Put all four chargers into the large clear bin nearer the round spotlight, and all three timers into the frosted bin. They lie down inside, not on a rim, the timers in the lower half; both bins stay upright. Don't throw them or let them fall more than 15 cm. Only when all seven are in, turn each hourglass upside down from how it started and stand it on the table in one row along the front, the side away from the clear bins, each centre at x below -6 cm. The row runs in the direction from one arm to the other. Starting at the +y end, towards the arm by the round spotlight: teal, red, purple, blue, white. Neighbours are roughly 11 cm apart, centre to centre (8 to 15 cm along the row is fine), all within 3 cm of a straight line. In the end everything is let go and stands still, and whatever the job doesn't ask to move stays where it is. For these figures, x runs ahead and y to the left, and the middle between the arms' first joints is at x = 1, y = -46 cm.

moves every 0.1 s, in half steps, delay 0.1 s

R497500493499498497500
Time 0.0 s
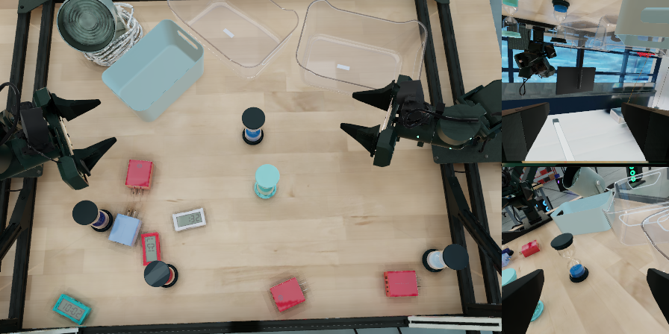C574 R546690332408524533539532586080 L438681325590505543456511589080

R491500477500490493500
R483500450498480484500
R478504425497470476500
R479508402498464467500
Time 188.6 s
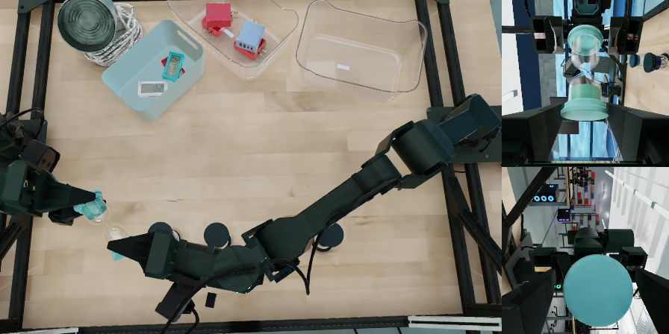C574 R450662267402500520500400500063 L444664284600499494501600500046

hold
R500496500
hold
R511502498500500500514
R522502496500500500514
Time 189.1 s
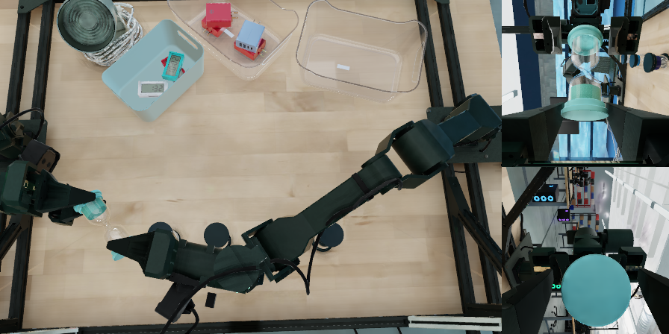C574 R450662267402500520500400500068 L444664284600499494501600500046

R526504493501500498509
R523504494
R521502497
R517502500
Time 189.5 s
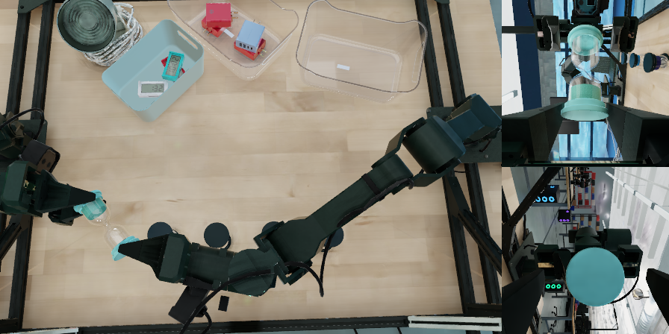C574 R455662266402500520500400500079 L444664284600499494501600500046

R517502497
R515500496
R514502497
R513504499
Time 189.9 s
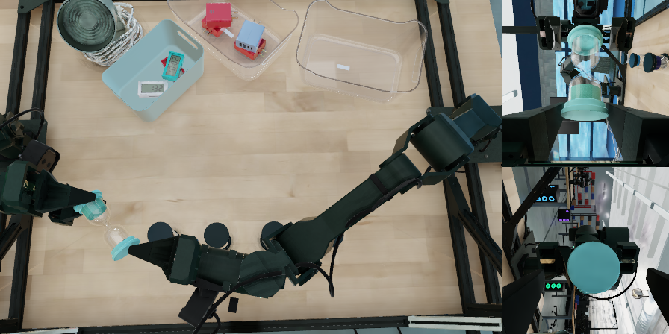C574 R458662265402500520500400500079 L444664284600499494501600500046

R512502501
R510502499
R507500497
R506502499
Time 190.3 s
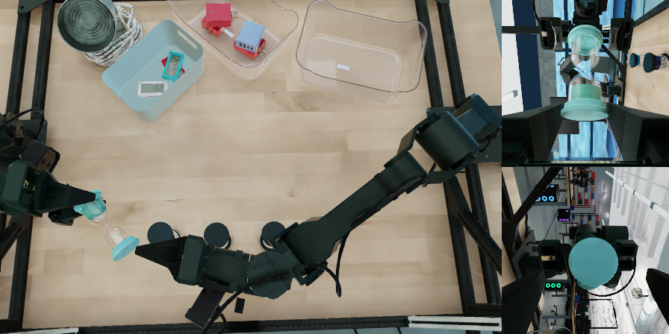C574 R460662265402500520500400500079 L444664284600499494501600500046

R506502499
R507502497
R506500499
R506500502
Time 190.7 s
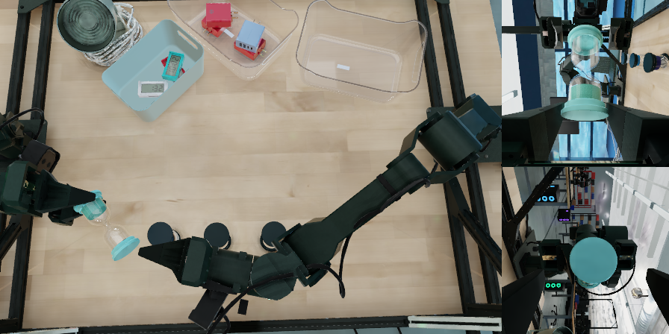C574 R462662264402500520500400500079 L444664284600499494501600500046

R507500500
R506502499
R504500501
R504502498
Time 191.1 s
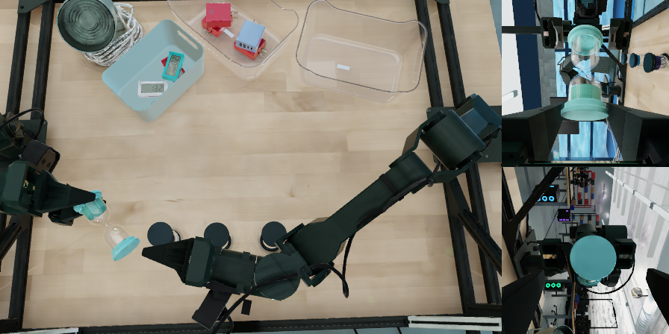C574 R463662264402500520500400500079 L444664284600499494501600500046

R504500501
R504500501
R506502499
R504502501
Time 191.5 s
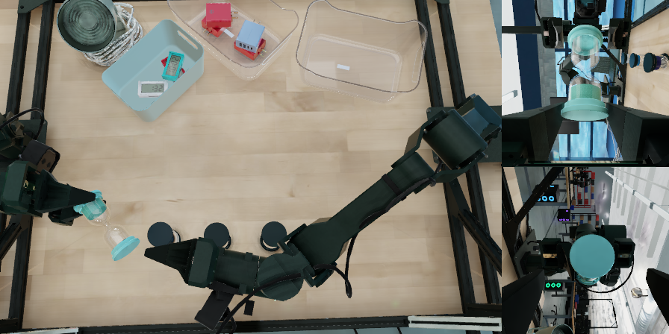C574 R464662264402500520500400500079 L444664284600499494501600500046

R506504499
hold
hold
hold
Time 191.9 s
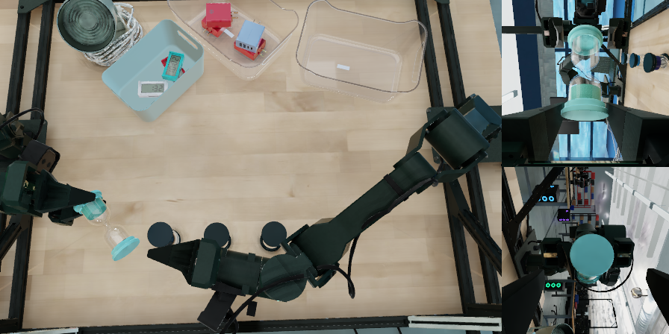C574 R465662264402500520500400500079 L444664284600499494501600500046

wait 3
L501502498504502501490
L502508489517506504490
L506518480537510506490
L507528471555514508490
L506540466570518511490
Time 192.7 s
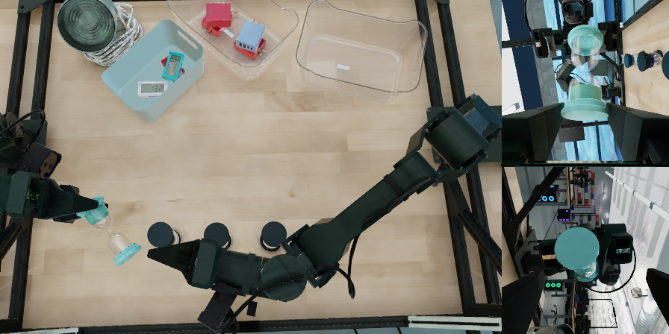C574 R465662264402500520500400500079 L445666281599504489498599517046

L505550465579524515490
L501558467585530516490
L497564472589534519490
L490570479589538521490
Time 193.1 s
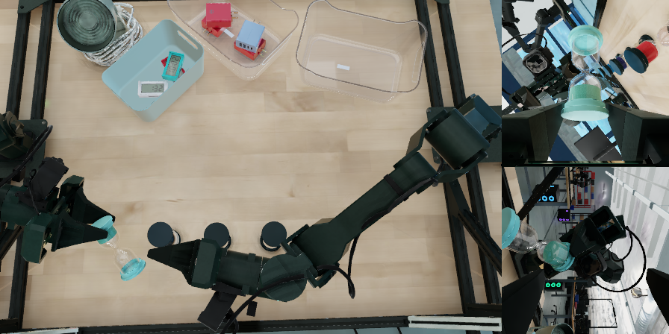C574 R465662264402500520500400500079 L446677275595524479496575567046

L485568487584540522490
L480566494576542522490
L477562502569540522490
L473552504560538521490
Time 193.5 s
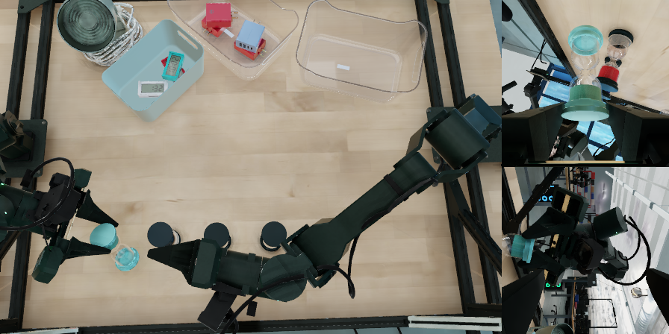C574 R465662264402500520500400500079 L443690273582552475511528595046

L476542508548532518490
L480530508533524515490
L488518507519514511490
L494506501508506503490
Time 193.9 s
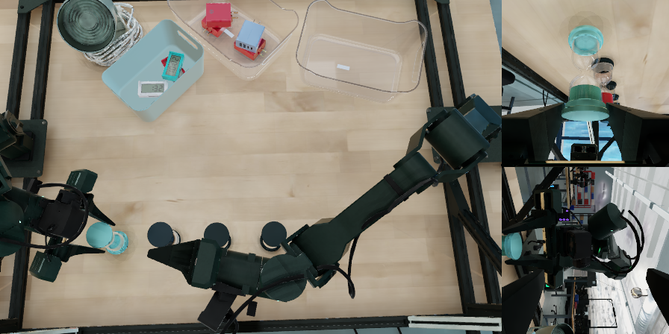C574 R465662264402500520500400500079 L438697274570568478529501596046

hold
hold
hold
hold
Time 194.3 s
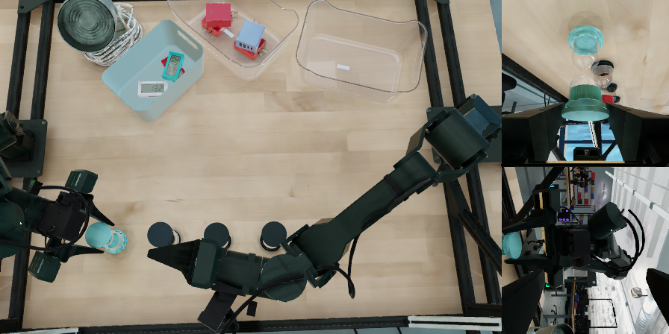C574 R465662264402500520500400500079 L438698274569569478530500595046

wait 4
L500514500
L500524500
L500526500
L502520501
L500516500
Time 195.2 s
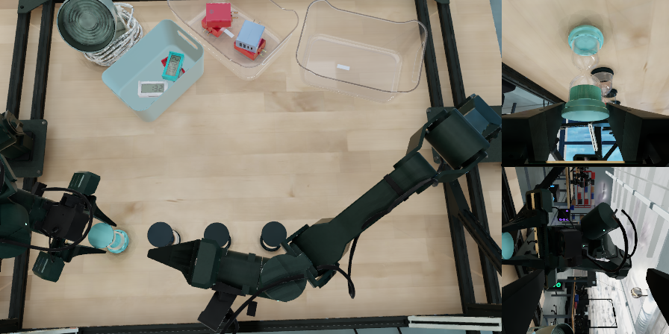C574 R465662264402500520500400500079 L438702274569569478530500595046

L501508498
hold
L500502500501500503518
L499502502501500503518
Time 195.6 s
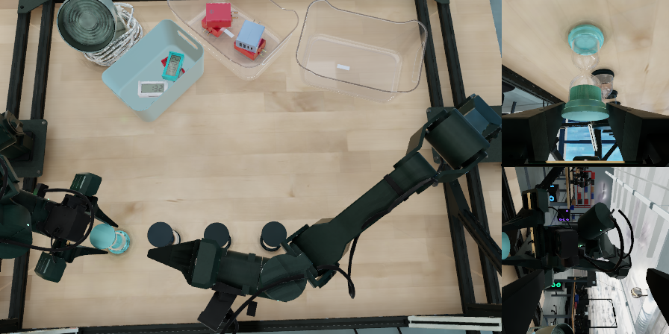C574 R465662264402500520500400500079 L438703274570568478530500595046

L500500500500500500516
hold
hold
hold
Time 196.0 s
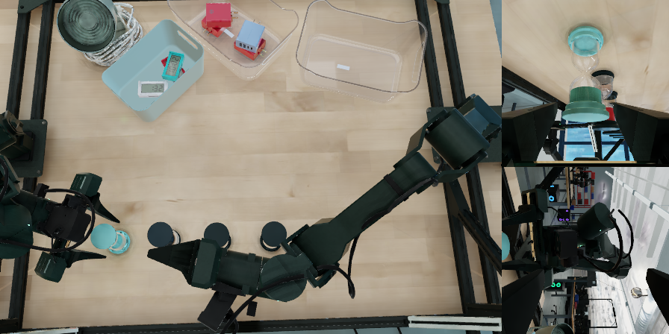C574 R465662264402500520500400500079 L438703274569569478530500595062

hold
L500488500500500500518
L500476500500500500518
L498468499500502500511
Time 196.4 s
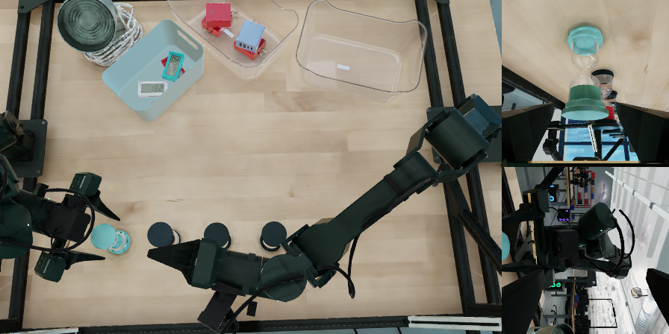C574 R465662264402500520500400500079 L438702274569569478530500595074

L500470500
L500468500
L500470500
L500470500
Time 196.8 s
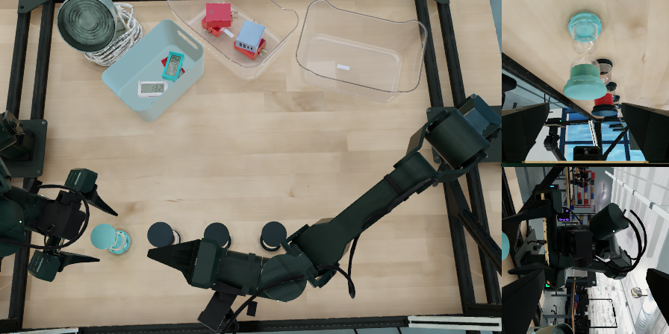C574 R465662264402500520500400500079 L438697274569569478531500595080

L500474500
L499476502
L500472500
L500468500
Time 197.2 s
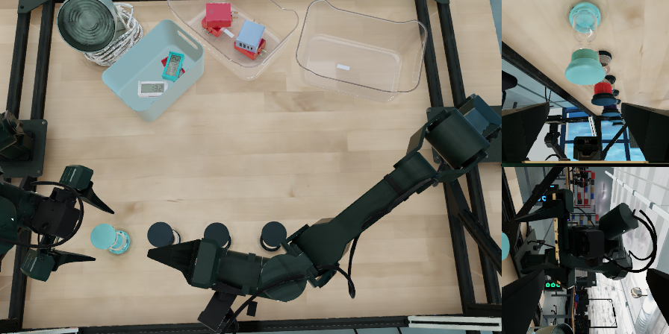C574 R465662264402500520500400500079 L438691274569569478531499595080

L500470500
L500470500
L498470499
L500470500
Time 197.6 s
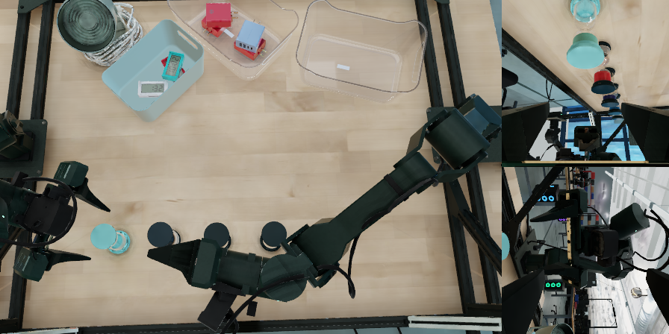C574 R465662264402500520500400500079 L438685274569569478531499595080

L500474500
L500478500
L500486500
L500492500
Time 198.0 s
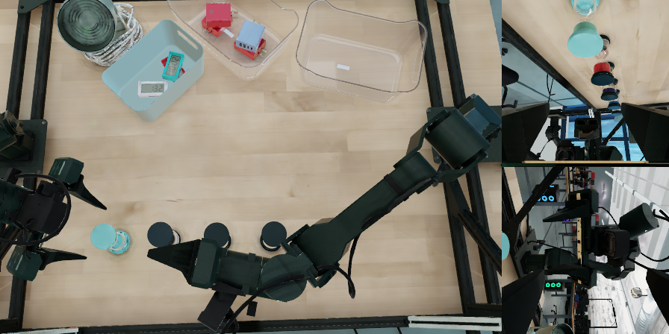C574 R465662264402500520500400500079 L438680274569569478531499595080

L500494500
hold
hold
hold
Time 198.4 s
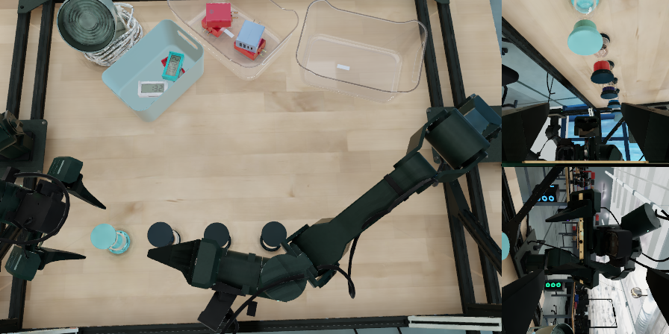C574 R465662264402500520500400500079 L438680274569569478531499595080

hold
hold
hold
hold
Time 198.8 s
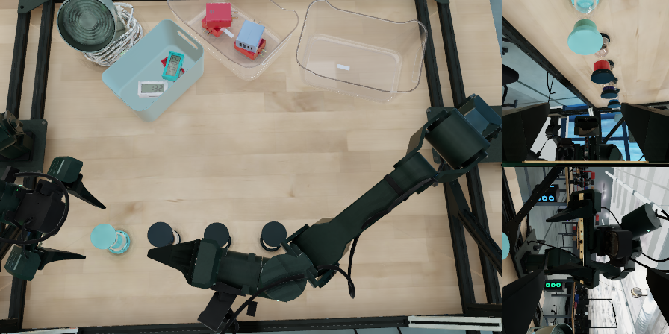C574 R465662264402500520500400500079 L438679274569569478531500595080

hold
hold
hold
hold
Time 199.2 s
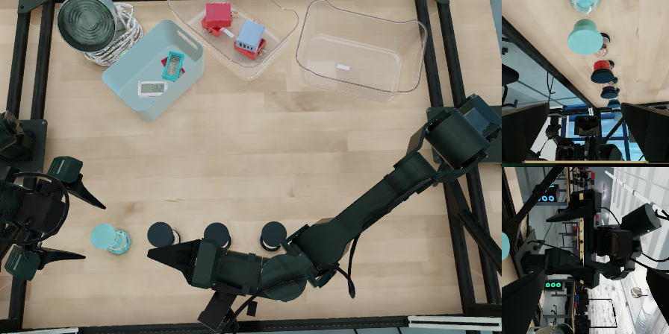C574 R465662264402500520500400500079 L438679274569569478531500595080

hold
hold
hold
hold
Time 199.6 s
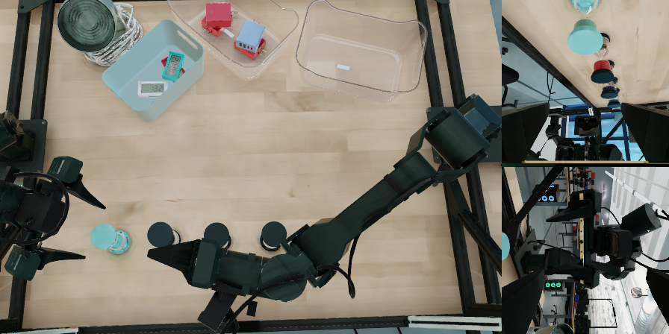C574 R465662264402500520500400500079 L438679274569569478531500595080

done
